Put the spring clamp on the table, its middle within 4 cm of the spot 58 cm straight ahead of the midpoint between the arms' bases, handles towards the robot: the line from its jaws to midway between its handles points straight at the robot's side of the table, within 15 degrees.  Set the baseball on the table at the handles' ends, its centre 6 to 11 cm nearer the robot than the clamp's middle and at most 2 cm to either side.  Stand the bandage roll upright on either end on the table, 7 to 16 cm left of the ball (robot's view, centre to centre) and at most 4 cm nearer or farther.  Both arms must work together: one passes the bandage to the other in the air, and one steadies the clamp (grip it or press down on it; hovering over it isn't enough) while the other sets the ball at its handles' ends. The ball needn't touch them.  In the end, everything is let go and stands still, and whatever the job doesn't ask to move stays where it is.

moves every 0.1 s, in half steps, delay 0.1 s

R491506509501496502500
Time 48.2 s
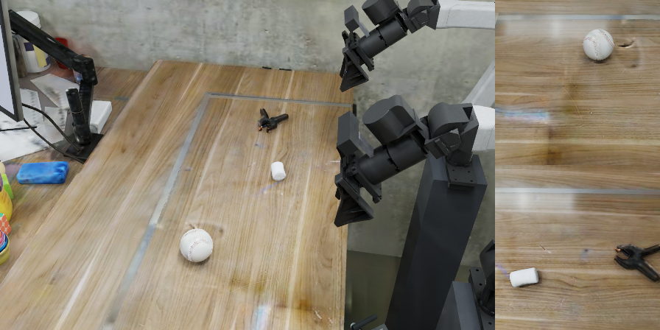C537 R557663565425565510513500599073 L538665442427567512516500599074

R484514520504490503500
R467536543506478503500
R454564562507466501500
R439600576507452496493
R436626578508440493493
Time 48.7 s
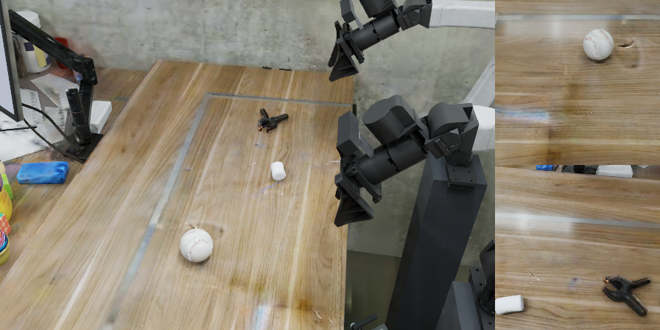C537 R548660575417555508507495600070 L538665442427567512516500599074

R435632576507432496492
R432624571507430501494
R425604572507428508492
R415578578508428519500
R418568576506432524493
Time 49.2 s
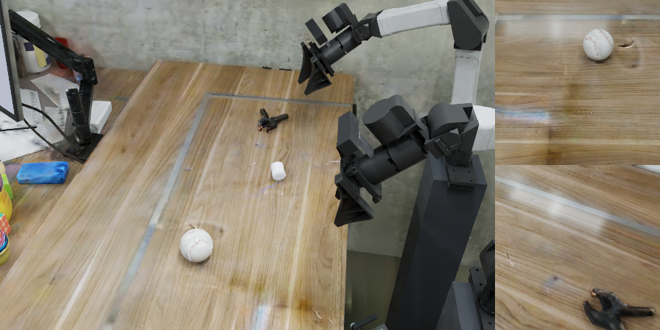C537 R533683595420557482473491596053 L538665442427567512516500599074

R430572568503438521500
R447580545499450514500
R456582533497462511500
R475578516494474506500
R485574510493484499500
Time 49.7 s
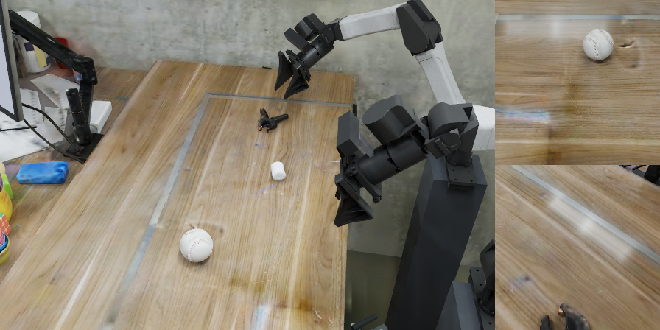C537 R519697609424550458445486582048 L538665442427567512516500599074

R498564505491492496500
R503556505491496496500
R506544503491498496500
R506536503493500495500
R507532505493500495500
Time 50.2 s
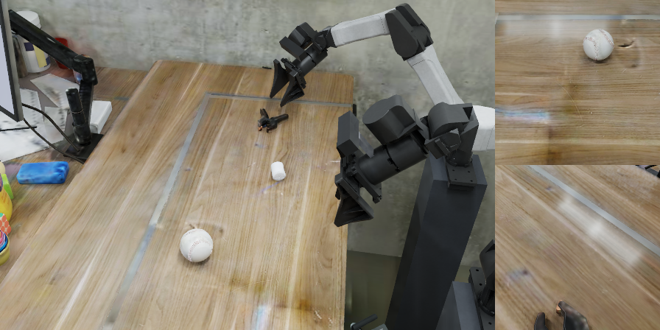C537 R518702609426550455442487580048 L538665442427567512516500599074

R507532505493500495500
R507532505493500495500
R510536501493500495500
R510538501492500493500
R512540501492500493500
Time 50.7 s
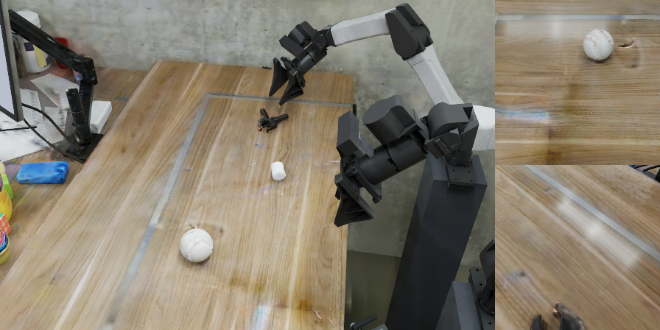C537 R517701609426549455442486580048 L538665442427567512516500599074

R512540501492500493500
R512540501492500493500
R512540501492500493500
R512540501492500493500
R512540501492500493500
R510534501493500495500
R509522500495500496500
R506510499
R504504495
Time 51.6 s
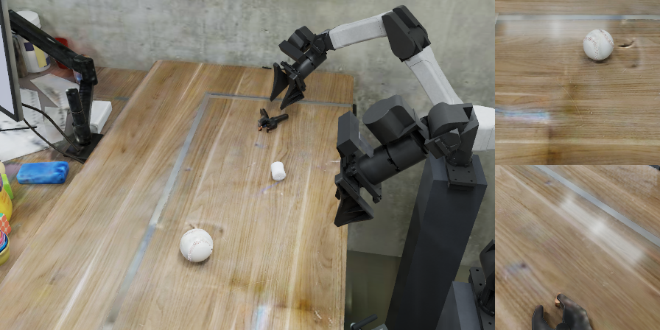C537 R518706610427550454442489581048 L538665442427567512516500599074

R503504496
R503504496
R503504496
R503504496
R503504496
R503504496
R503504496
R502504499
R504504498
R504504498
R504512498496500497500
R505522497495500496500
R508540498493502492500
R512556501493502490500
R512560498492502489500
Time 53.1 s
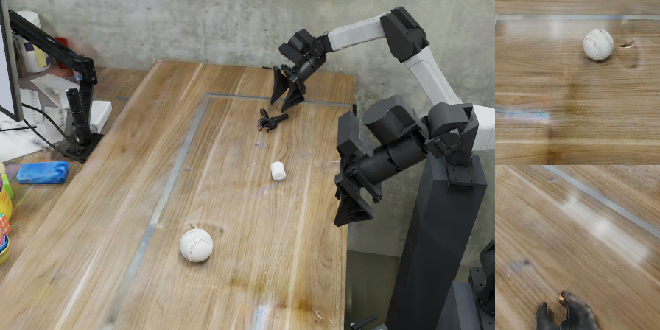C537 R518709609428550452441492581048 L538665442427567512516500599074

R514562497492502489500
R511546496493502492500
R508532498494500494500
R506520499
R504514500
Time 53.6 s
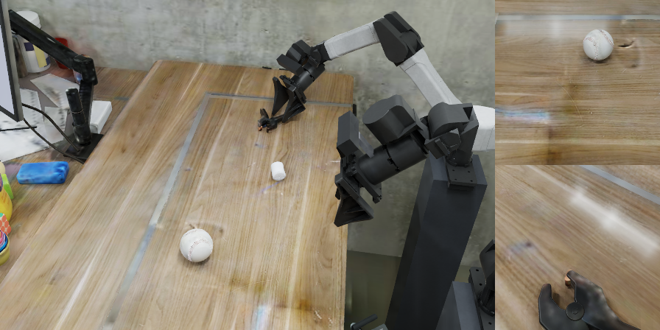C537 R520718609430552450441499581048 L538664442427567512516500599074

R502504504
R502498504
R499498503
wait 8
R499498503501502502493
R499498503501500502493
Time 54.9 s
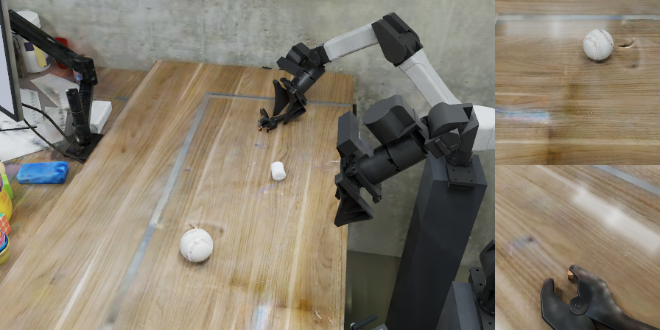C537 R521719609431552450441500581046 L538664442427567512516500599074

R503500501500500500487
R504500498499500498487
R504500498499500498487
R504500498499500498487
R503500496499500498493
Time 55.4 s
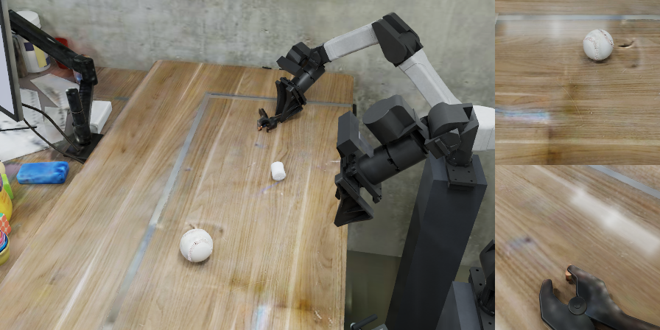C537 R520719609430552450441500581021 L538664442427567512516500599074

R504500498499500498488
R504500498499500498493
R502500499499500498493
R502500499499500498493
hold
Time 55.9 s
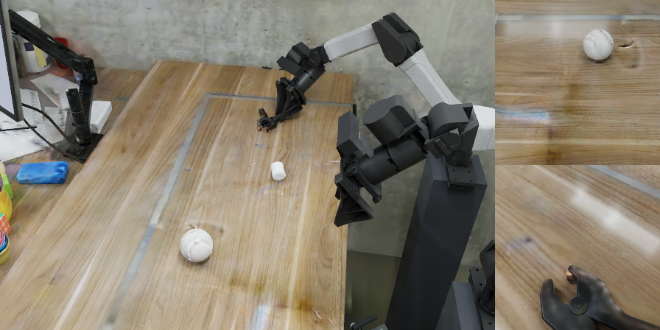C537 R520719609431552450441500581020 L538664442427567512516500599074

hold
hold
R500496500
R500492500501500502490
R496470502506500506490
R494446506507500510490
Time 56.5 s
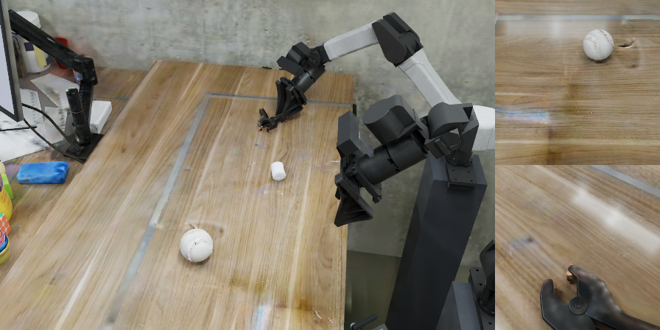C537 R521719609431552450441500581020 L538664442427567512516500599074

R489410501513504516490
R484376500519506522490
R478364469516516521490
R475374434511524517490
R477420383496538502490
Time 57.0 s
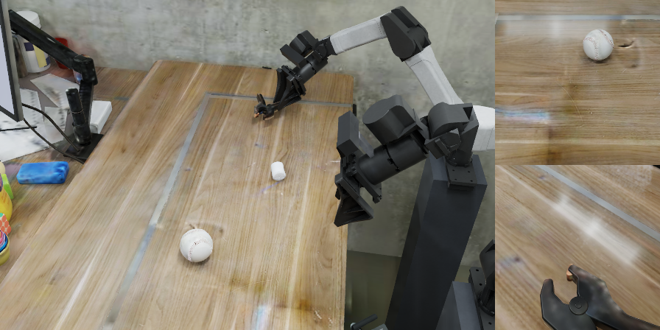C537 R517706611423547458446485583019 L538664442427567512516500599074

R478464341484548491490
R483496330475558484490
R486504339473568483490
R486494357474576487490
R485482372477580492490
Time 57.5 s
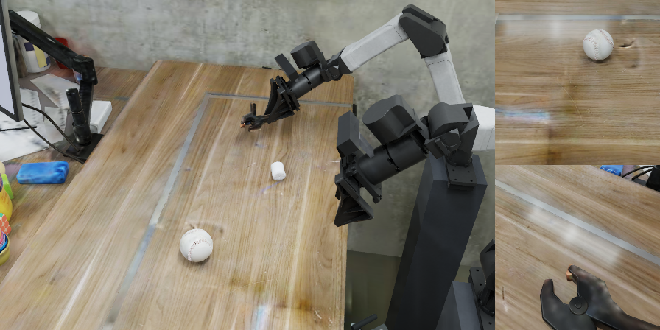C537 R509703574415548477469491595019 L538664442427567512516500599074

R482474378481582499490
R481470381483582502490
R482470382483582507490
R475468384484582509490
R463468386484584513490
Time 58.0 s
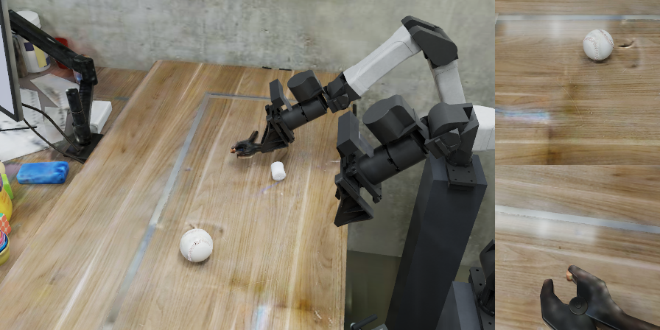C537 R505703545415552503502498600019 L538664442427567512516500599074

R463478386484584513490
R467486388485582515490
R467484388487580518490
R467490406489570522490
R466496421489560526490
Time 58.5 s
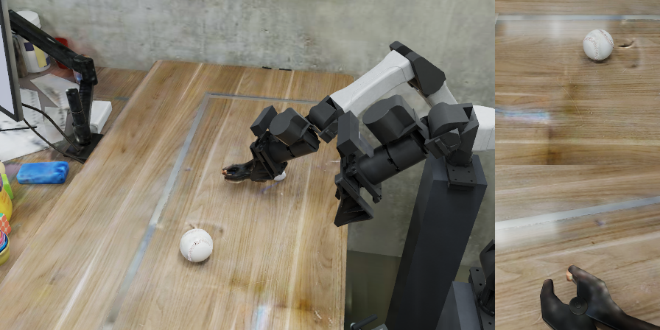C537 R499704516425556535541499591019 L538664442427567512516500599074

R472516454494544522490
R476532481496532518490
R487542500501522511490
R494546506503514505490
R499538503504508503490
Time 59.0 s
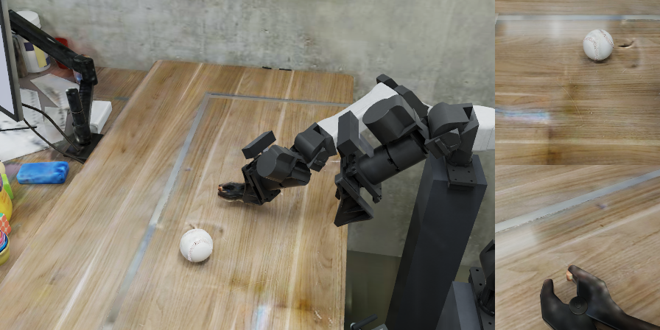C537 R495713507431553549559502581019 L538664442427567512516500599074

R500528500503506501490
R499516498502506504490
R499506498502504504490
R502506499
R502504499
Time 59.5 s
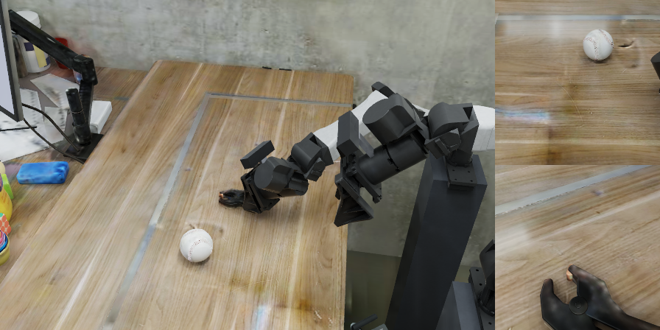C537 R495719507432553551560500580019 L538664442427567512516500599074

R501504497
R501506497
R501506497
R502504499
R502504499
R504506498
R504506498
R504506498
R504504498
R504506498
R504504498
R501500497502502504490
R501494497500502504490
R501488497500504504529
R498482496499502507529
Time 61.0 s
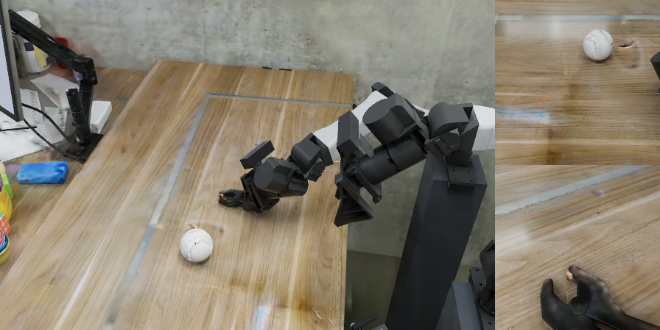C537 R495719507432553551560500580023 L538664442427567512516500599074

R498474496498502508522
R497468495498502508500
R498444496497502511500
R494416494493504517500
R493378495489500522500
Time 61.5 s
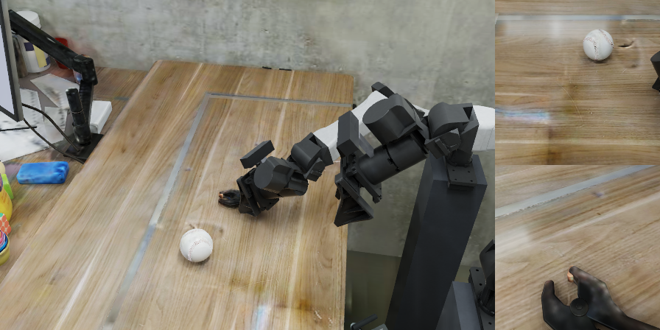C537 R495718507432553551560500580048 L538664442427567512516500599074

R490342494488498527500
R497332504486482524500
R506348515488466516500
R524400535500442496500 L499500503501504502500
R533450548510426481500 L497500506499510503500
